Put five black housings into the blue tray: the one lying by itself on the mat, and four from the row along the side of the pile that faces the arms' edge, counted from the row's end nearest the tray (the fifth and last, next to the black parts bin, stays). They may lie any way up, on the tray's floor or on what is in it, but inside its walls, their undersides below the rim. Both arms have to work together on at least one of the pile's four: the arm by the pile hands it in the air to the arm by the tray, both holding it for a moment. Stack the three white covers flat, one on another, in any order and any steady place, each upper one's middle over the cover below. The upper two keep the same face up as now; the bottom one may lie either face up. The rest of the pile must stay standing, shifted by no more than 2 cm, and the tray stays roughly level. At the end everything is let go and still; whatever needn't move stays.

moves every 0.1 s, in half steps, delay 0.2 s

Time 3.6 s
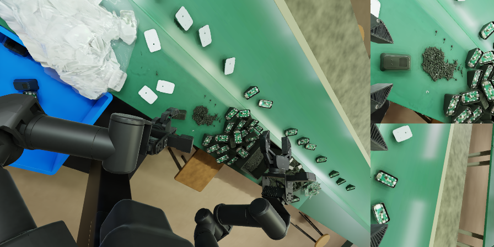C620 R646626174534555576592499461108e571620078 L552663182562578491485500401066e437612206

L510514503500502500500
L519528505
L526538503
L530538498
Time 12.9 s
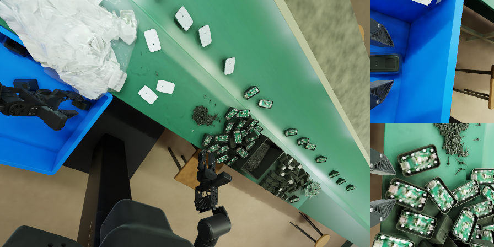C620 R596676127541584536578488439042e540593034 L463700195553578466446501416056e405571214

R499476502500500500460 L500438500
R500466500e502486491 L497428500
R500466497e502484488 L498430499
R499470494 L498438499
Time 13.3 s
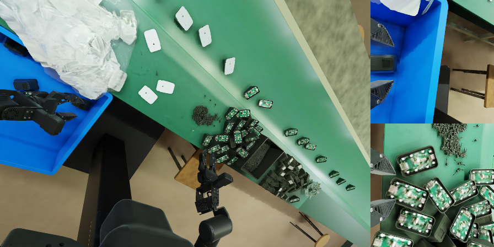C620 R596672127541584536578488439042e540593034 L463689195553578466446501416056e404561216

R500480497 L501462498
R498466496 L501444498
R495448493 L500416500
R500460497 L497440500
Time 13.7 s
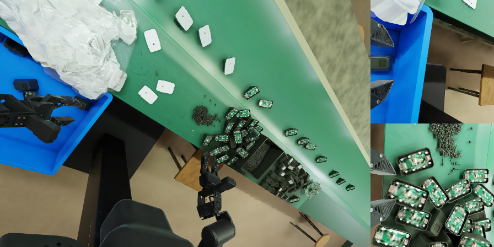C620 R595667126541584536579488439042e540591033 L463678195553578466446500416056e404550217

R503486500e502490494 L500480497
Re505492494
hold
hold
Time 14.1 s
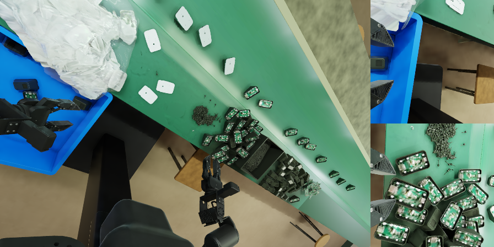C620 R595662126541583536578488439042e539590033 L463671195553578466446501416056e405541218

hold
R483492522503494500490 L520494491500504500500
R464484545504486501490 L541488481500508500500
R470484540503488502490 L536488487498506499500
R472484544504482501490 L541486487498508499500
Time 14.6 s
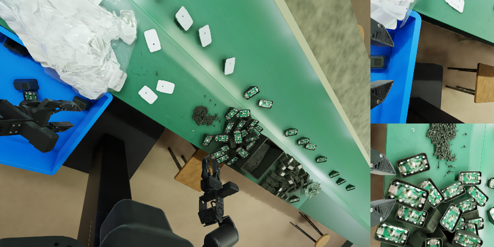C620 R592661129540584538581488442042e541590033 L466670193552578465444500417056e405541218

R466484555507472501490e563496494 L553484481500512500500
R467488548506474502490e562492493 L554482484501510496500
R468492543506474502490 L555482485501510496500
R462494551507470503490 L561482485500514500500
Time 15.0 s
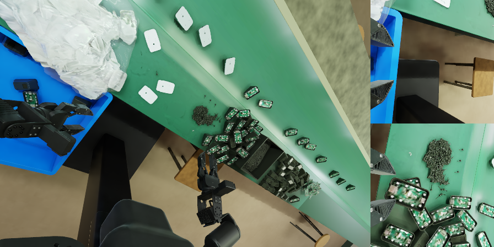C620 R586659138532583546589491455042e549592033 L475667190550577461439500421056e405542218

R468494543506476502490 L561480487500512497500
R469496545506476502490 L562480496500512497500
R462498554506470502490 L567480497498514499500
R469498545506474499490e566504520 L564478500501510496500
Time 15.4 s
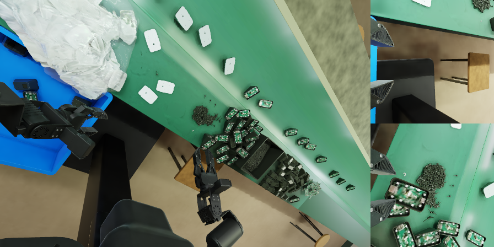C620 R579658146521581554596495471042e560592035 L484665187545578456432498427056e406546219

R468496546507474501490e567502522 L562478506498512499500
R462500551506470502490 L564478510496516505500
R469498545506476502490 L564480516499512502500
R471498546506474502490 L562480522499512502500
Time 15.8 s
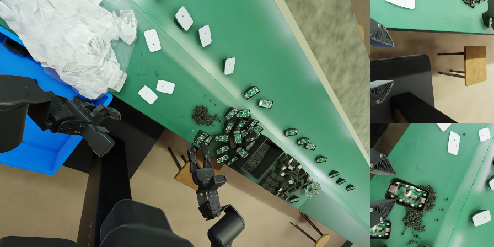C620 R571658156508579560600498491042e572593039 L496661187539577450425495434056e407554220

R463498553506470502490 L564478526498516503500
R471498546506476499490 L561480526498512499500
R468498546507476501490 L560482530499510502500
R462500551507470503490e548510549 L559482535498514506500
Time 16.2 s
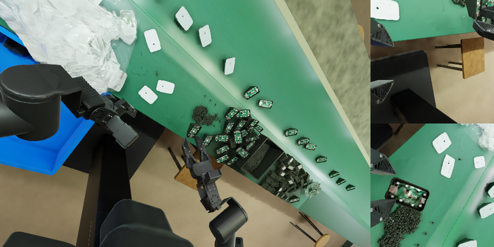C620 R564658164495577564600499508042e581596047 L507657190533577445419492441056e411568221

R471498546506476502490 L560480530497512500500
R474496546506476499490 L559480532499510502500
R463496553507470501490 L561482536498514506500
R469496545507476501490 L557482528498512503500e564556510
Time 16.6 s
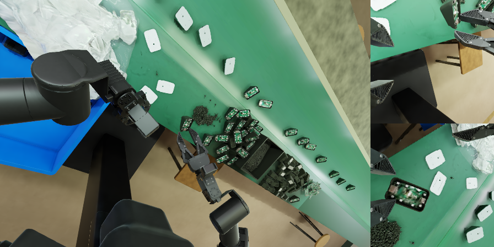C620 R557658173482575564596501527042e588598055 L517654196524577440415487449056e420581223

R470498548507476501490 L554484528498510503500e567546510
R465498547506474502490 L553482527498512503500
R471496546506476502490 L554482528496512502500
R485496529504486501490 L532490515497506500500
